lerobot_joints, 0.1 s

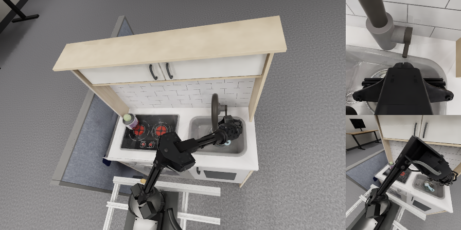R joints -49 39 2 63 44 -103, 356 -260 27, 64 15 -75, 20 -98 -2, 0. Camera 5 -251 746, 44 28 -85, 15 -96 -24
{"j1.pos": -49.1, "j2.pos": 39.2, "j3.pos": 2.0, "j4.pos": 63.3, "j5.pos": 44.2, "j6.pos": -103.0, "grip.pos": 0}

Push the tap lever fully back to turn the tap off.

{"j1.pos": -47.4, "j2.pos": 38.3, "j3.pos": -2.1, "j4.pos": 59.8, "j5.pos": 45.5, "j6.pos": -98.2, "grip.pos": 0}
